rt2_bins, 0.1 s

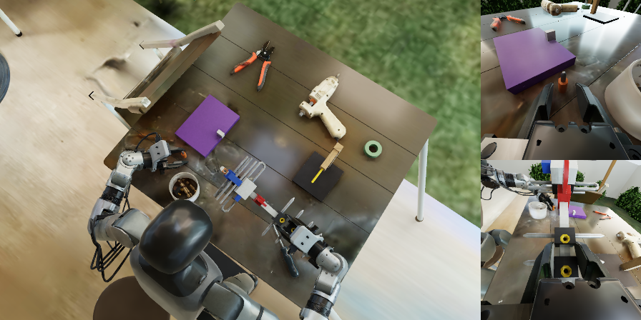R 247 -135 130, 12 93 -34, 99 -6 16, 30. L 243 233 11, 72 -55 -42, -60 -80 1, 35. Camera 51 -151 1237, 23 19 -96, 61 -79 -1

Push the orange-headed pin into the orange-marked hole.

0 128 128 128 128 128 128 255 128 127 129 126 129 127 161
